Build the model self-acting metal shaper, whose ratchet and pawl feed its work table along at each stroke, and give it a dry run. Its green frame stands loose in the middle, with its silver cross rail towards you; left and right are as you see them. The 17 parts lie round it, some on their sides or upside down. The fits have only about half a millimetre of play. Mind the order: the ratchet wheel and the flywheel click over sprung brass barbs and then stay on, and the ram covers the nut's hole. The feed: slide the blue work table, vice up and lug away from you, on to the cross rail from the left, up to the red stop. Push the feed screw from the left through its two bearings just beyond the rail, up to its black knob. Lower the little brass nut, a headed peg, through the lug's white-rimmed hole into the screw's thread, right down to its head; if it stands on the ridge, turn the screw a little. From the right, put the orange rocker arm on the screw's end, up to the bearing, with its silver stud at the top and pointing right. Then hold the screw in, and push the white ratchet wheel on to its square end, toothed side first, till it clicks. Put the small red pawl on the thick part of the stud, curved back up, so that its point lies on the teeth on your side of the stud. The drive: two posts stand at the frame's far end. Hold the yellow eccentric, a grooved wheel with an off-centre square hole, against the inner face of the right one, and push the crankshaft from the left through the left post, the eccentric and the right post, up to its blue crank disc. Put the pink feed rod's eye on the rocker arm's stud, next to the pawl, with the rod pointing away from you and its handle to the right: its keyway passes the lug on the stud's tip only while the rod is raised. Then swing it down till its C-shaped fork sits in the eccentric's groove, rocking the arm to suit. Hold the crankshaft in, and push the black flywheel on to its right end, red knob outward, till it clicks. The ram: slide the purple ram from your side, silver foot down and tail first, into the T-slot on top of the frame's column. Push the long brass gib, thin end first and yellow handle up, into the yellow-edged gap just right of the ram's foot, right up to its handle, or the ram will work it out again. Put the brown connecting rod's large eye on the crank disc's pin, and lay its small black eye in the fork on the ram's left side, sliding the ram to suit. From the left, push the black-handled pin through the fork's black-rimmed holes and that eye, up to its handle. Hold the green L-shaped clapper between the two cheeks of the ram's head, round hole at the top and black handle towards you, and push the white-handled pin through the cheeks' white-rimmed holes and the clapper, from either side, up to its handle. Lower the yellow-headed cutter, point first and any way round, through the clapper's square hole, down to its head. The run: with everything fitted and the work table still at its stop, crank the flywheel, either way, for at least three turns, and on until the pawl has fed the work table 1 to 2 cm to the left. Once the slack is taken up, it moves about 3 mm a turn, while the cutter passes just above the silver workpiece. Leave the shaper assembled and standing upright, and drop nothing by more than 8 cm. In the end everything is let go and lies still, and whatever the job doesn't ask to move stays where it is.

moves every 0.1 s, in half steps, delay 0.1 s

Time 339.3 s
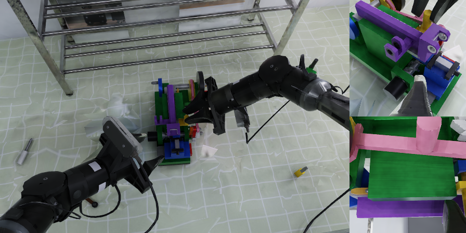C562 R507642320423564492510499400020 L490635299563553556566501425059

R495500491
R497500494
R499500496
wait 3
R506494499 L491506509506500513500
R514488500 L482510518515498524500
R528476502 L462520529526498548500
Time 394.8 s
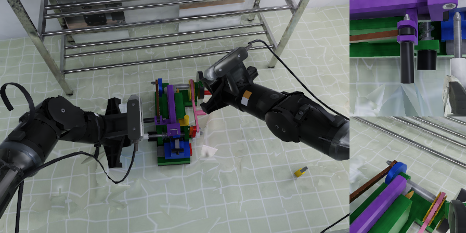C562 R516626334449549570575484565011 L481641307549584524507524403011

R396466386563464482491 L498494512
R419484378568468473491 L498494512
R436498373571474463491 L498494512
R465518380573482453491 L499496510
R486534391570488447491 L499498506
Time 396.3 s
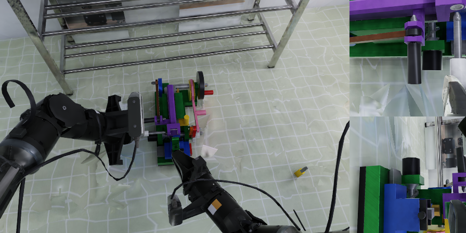C562 R501643297444522580497403525011 L481641309548584525508525403011

hold
R496500501
hold
R496498501
R498496502
hold
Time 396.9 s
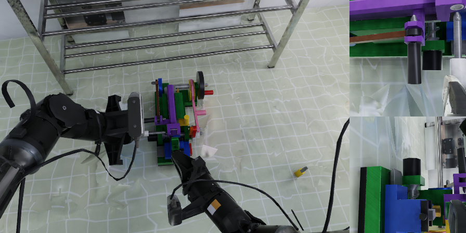C562 R501644297444522580497403525011 L481641309548584525508525403011

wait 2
R499500504 L502500500
R499500508498502502491 L504500501498500498490
R499500510 L506500503
R501502510 L506500501
R501504508 L506500499
R501506506 L504498499
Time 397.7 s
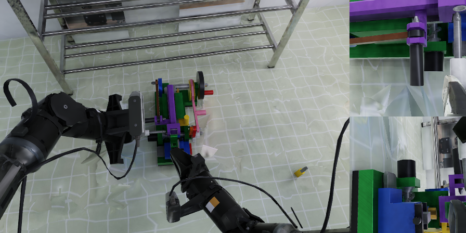C562 R501642299444521580499403524011 L482641309548584525508525403011

R501508504 L504498499
R501508504 L504498499
R501508504 L506500497
R499508504 L506500499
R501508506 L506500499
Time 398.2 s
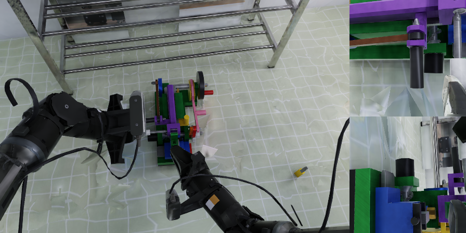C562 R501642300444520580499403524011 L482641310548584525508524403011

R501508506 L504500499
R501508506
R501508506 L504500501
R501508506
R499508506
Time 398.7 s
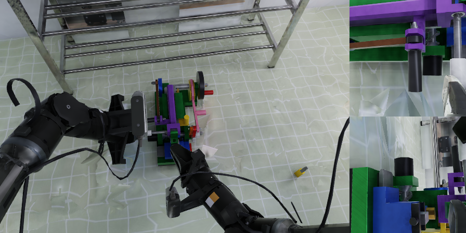C562 R501642301444520580499403524011 L483641309548584525508524403011

R499508506
R499508506
R501508504
R502508502
R500508500
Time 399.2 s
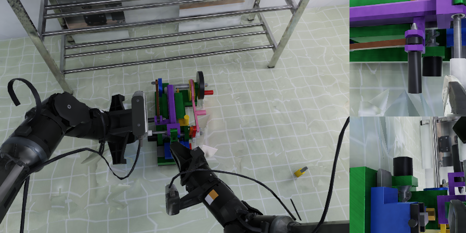C562 R500642302444521580499403524011 L483641309549584524508524403011

R500508500
R502508500
R502506500
R500504500
hold
hold
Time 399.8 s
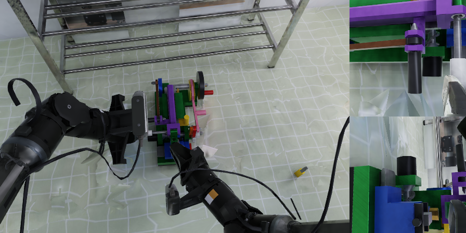C562 R500643302444522580499403526011 L483641309549584524508524403012

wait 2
L502498500500500502509
hold
L502500500
L500500500
L504500499
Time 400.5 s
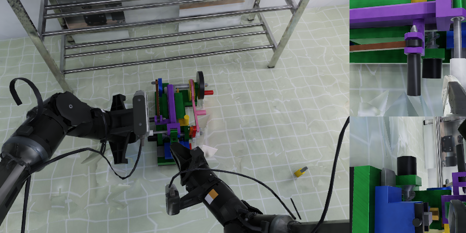C562 R500643302444522580499403526011 L484641309549584524508523403012

L504500499
L506500499
L504498499
L504498501
L504500501
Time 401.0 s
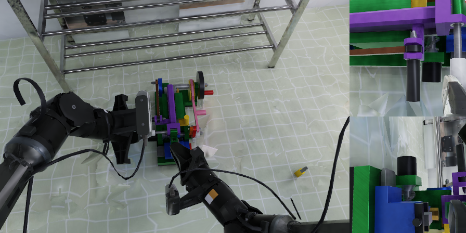C562 R500643302444522580499403526011 L485641309549584524508523403012

L504500501
L504500501
L504500501
L504500499
L504500499
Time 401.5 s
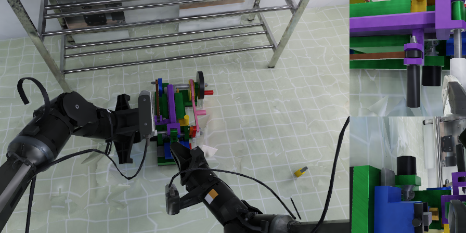C562 R500643302444522580499403526011 L486641309549584524508523403012

L504500501
L504500501
L506500501
L504500501
L504500503
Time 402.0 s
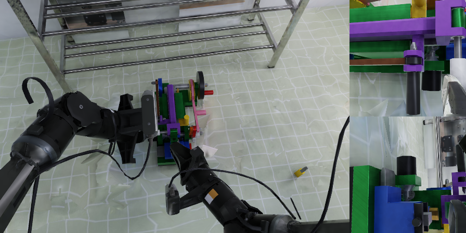C562 R500643302444522580498403526011 L488641309549584524508523403012

L504500501
L504500499
L502500498
L504500501
L504498501
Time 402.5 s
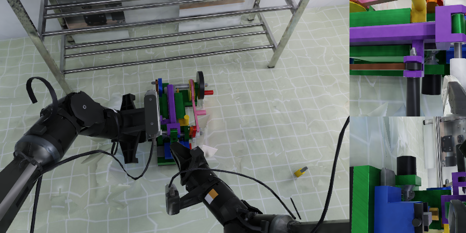C562 R500643302444522580498403526011 L489641310548584524508523403012

L504498503
L506500501
L506500501
L504500501
L504500499
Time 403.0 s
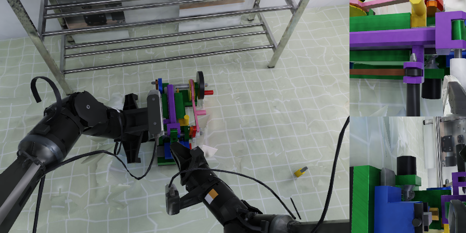C562 R500643302444522580498403526011 L490640310548584524508523403012

L504500501
hold
L504500501
L504500503
L504500503
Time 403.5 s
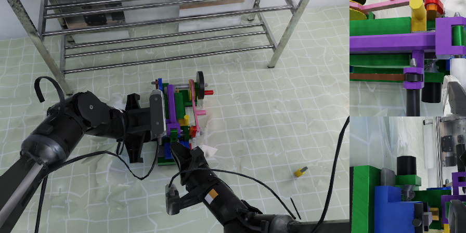C562 R500643302444522580498403526011 L491640310548584524508523403012

L504500503
L502500500
L504500499
L506500499
L506498499
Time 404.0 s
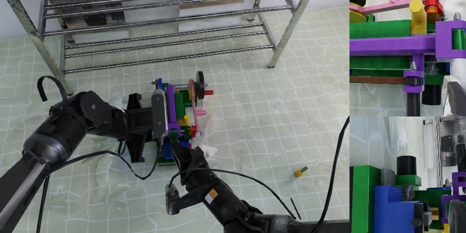C562 R500643302444522580498403526011 L492640310548584524508523403012

L506498499
L506498499
L506498499
L506498499
L506498499
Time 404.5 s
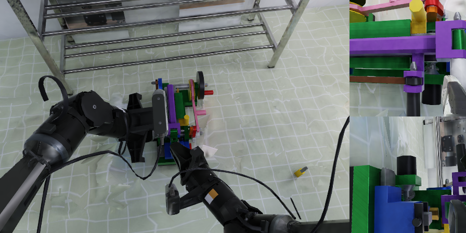C562 R500643302444522580498403526011 L492640310548585524508523403012

L506498499
L506498499
L506498499
R500502500508500501491 L502498500502500500514
R500504500516500502491 L498496502502498500508
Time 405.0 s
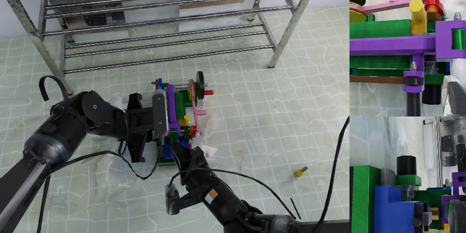C562 R500643302444522580498403525011 L492640310547585524508523403015

R500504502520500503491 L494498501
R502502500520498503491 L492498501
R502502500512498502514 L492498499
R502500498506500501513 L492498499
R502500498502500500509 L492498499
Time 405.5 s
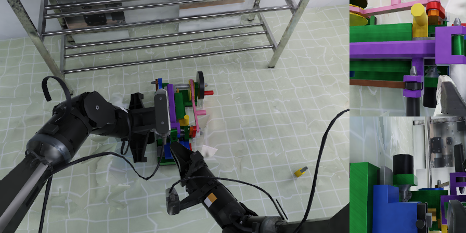C562 R500644303444513582499401515017 L493640310547584525508524403021

L492498499
L492498499
L492500499
L494500497
L496502497
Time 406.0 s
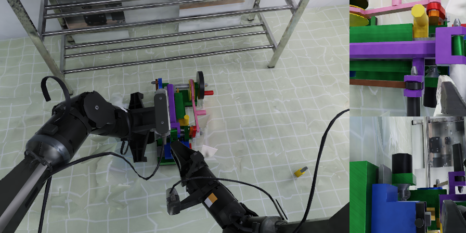C562 R501644303444512582499401514022 L493640310547584526509524403021

L496502497
L499504496
L499504496
L499504496
L500502498
hold
